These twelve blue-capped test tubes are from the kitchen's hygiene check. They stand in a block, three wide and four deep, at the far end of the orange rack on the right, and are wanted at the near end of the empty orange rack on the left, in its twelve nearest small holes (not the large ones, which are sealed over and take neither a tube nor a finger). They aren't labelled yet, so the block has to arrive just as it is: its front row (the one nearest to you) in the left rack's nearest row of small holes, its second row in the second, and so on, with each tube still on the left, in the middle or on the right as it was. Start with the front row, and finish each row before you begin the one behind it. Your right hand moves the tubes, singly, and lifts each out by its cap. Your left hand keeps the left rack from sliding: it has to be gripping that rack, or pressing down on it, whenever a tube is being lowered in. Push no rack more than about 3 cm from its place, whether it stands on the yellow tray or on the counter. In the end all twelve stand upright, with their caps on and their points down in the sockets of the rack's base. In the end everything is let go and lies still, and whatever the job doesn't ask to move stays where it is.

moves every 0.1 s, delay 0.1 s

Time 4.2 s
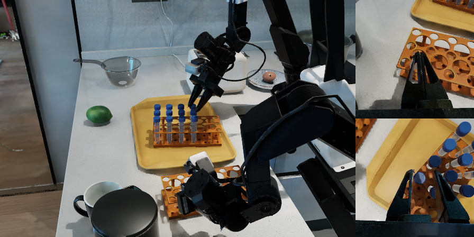C531 R510630483450574455434501575026 L501641411454534582587500549000

L496516500
L498513499
L500513499
L500513499
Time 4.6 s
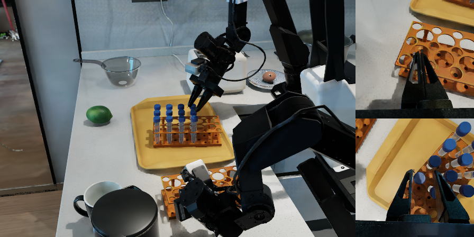C531 R510630483450574455434501575026 L500646411455534583588499548000

L500513499
L499513499
L499508499
L500507498
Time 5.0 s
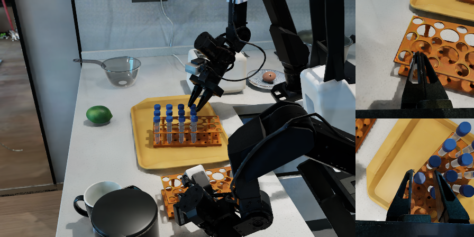C531 R510630483450574455434501575026 L500649411455532583588500548000

L501508498
L502509498
L502510498
L502511498
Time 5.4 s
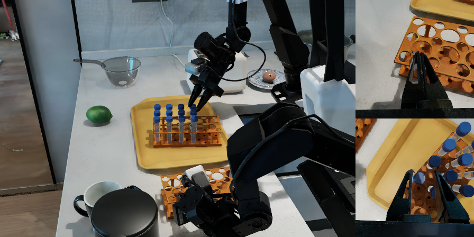C531 R510630483450574455434501575026 L499649411455531583588501548000

L502511497
L503512497499499497500
L503512497499499497500
L503513497499499497500
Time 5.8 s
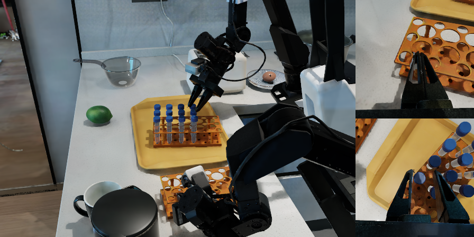C531 R510630483450574455434501575026 L499649412455531584588502547000

L503513497498499496500
L504513497498498496500
L504514496498498495500
L504513497499498496500
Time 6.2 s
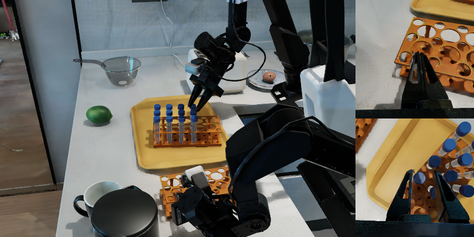C531 R510630483450574455434501575026 L499649412455530584588503547000

L504513497499498496500
L504513497498498496500
L504513497498498495500
L505513497499498495500
